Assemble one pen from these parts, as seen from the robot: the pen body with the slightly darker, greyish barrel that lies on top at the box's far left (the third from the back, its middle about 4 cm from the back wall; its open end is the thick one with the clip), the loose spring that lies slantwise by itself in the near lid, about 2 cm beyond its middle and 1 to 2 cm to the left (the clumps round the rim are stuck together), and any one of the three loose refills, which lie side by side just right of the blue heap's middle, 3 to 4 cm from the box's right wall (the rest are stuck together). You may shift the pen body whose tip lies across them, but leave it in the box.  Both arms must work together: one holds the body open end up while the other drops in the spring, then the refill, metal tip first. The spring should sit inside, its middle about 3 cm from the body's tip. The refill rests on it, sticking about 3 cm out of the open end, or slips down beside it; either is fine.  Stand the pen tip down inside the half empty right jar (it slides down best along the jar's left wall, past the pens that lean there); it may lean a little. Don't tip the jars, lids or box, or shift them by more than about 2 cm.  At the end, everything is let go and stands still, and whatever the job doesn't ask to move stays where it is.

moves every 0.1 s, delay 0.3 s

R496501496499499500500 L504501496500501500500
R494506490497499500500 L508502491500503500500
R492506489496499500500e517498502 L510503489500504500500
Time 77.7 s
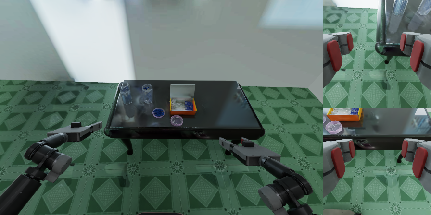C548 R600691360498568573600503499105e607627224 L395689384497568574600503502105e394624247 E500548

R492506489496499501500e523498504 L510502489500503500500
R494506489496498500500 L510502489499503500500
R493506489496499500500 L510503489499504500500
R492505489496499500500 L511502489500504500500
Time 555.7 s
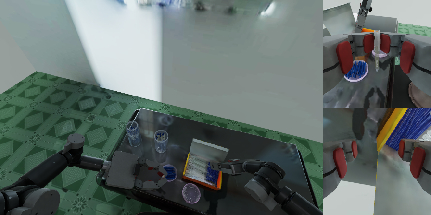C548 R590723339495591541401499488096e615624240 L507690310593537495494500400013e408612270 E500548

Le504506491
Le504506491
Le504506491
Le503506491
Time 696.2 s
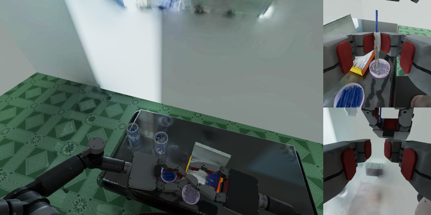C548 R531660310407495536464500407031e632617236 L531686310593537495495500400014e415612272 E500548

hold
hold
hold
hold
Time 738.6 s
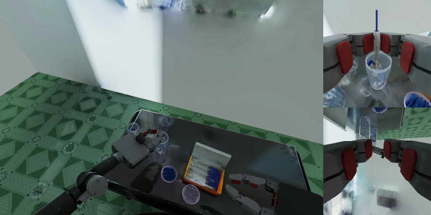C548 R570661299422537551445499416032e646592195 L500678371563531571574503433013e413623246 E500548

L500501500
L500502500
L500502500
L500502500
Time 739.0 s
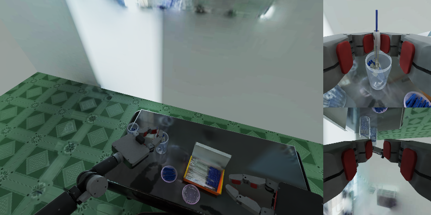C548 R570661299422537551445499416032e646592195 L500678371563531571574503433013e412623246 E500548

L500502500
L500502500
L500502500
L500502500
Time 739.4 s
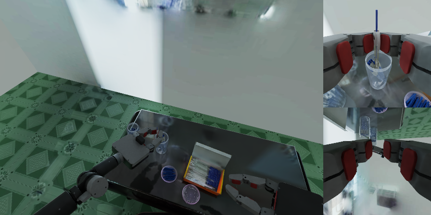C548 R570661299422537551445499416032e646592195 L500679371563531571574503433013e412623247 E500548

L500502500
L500502500
L500502500
L500502500
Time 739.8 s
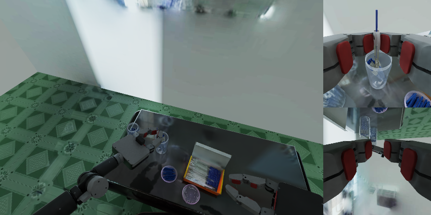C548 R570661299422537551445499416031e646592195 L500680371563531571574503433013e411623247 E500548

L499502500
L499502500
L500502500
L500502500
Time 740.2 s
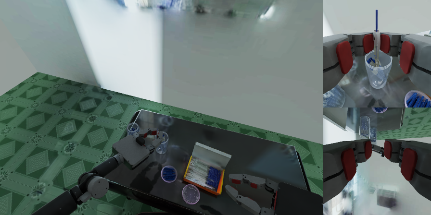C548 R570661299422537551445499416031e646592195 L500681371563531571574503433013e411623248 E500548

L500502500
L500502500
L500502500
L500502500
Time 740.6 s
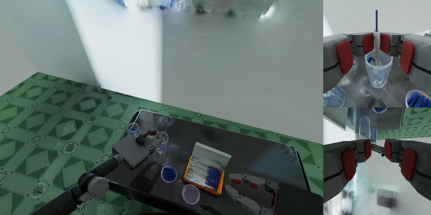C548 R570661299422537551445499416032e646592195 L500682371563531571574503433013e410623249 E500548

L500502500
L500502500
L500502500
L500502500
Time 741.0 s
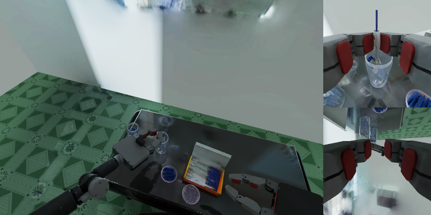C548 R570661299422537551445499416033e646592195 L500683371563531571574503433013e410623250 E500548

L500502500
L500502500
L500502500
L501502500
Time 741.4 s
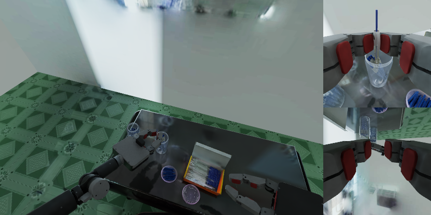C548 R570661299422537551445499416034e646592195 L500684371563531571574503433013e409623251 E500548

L500502500
L500502500
L500503500
hold
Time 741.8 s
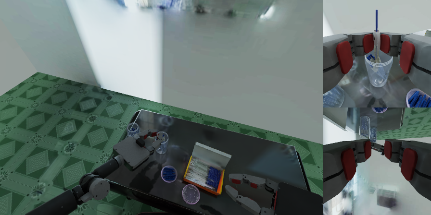C548 R570661299422537551445499416034e646592195 L500685371563531571574503433013e409622251 E500548

L500501500
L500502500
L500502500
L500502500
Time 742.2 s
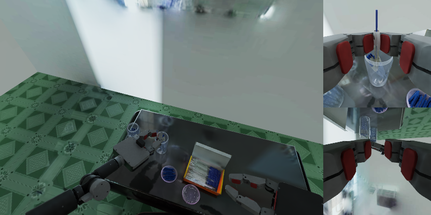C548 R570661299422537551445499416034e646592195 L500685371563531571574503433013e409622252 E500548

L500502500
L500503500
L500503500
hold
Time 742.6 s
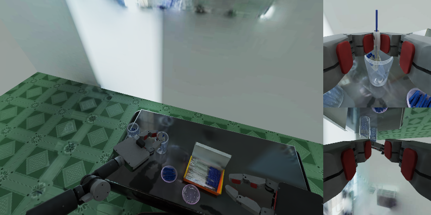C548 R570661299422537551445499416034e646592195 L500686371563531571574503433013e408622253 E500548

L501501500
L501501500
L500502500
L500502500
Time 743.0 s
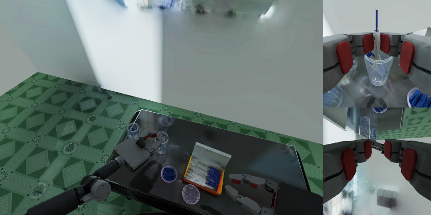C548 R570661299422537551445499416034e646592195 L500688371563531571574503433013e408622254 E500548

L500502500
L500502500
L500503500
hold
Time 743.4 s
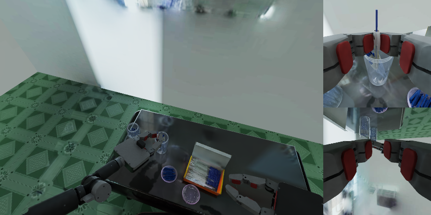C548 R570661299422537551445499416033e646592195 L500688371563531571574503433013e408621255 E500548

L500501500
L500502500
L500502500
L500502500
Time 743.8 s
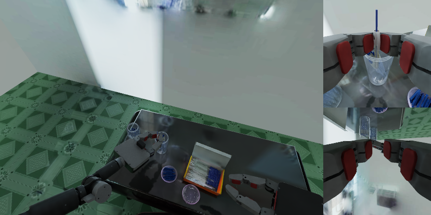C548 R570661299422537551445499416032e646592195 L500689371563531571574503433013e408621256 E500548

L500502500
L500502500
L500502500
L500502500
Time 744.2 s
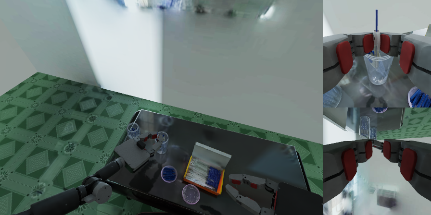C548 R570661299422537551445499416032e646592195 L500690371563531571574503433013e408621258 E500548

L500502500
L500502500
L500502500
L501502500
